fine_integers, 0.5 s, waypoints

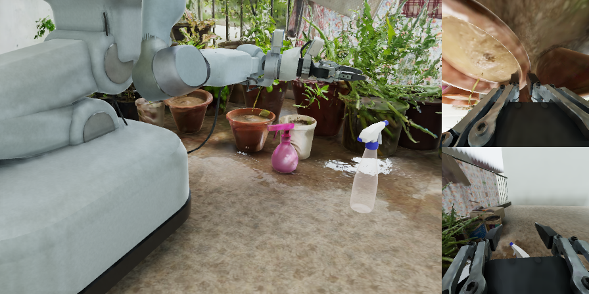R 254 -614 391, 24 -97 -7, -97 -24 0, 71. L 661 181 161, 31 -36 -88, 83 56 7, 14. Camera -751 -741 588, 82 43 -39, 47 -88 0
25445,-61406,39101,14457,-11320,13382,7100,66145,18097,16113,12739,23414,-2375,1431

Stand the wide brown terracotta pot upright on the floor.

25432,-61414,39107,14458,-11328,13377,7184,67499,19191,14806,12701,23545,-2673,1628
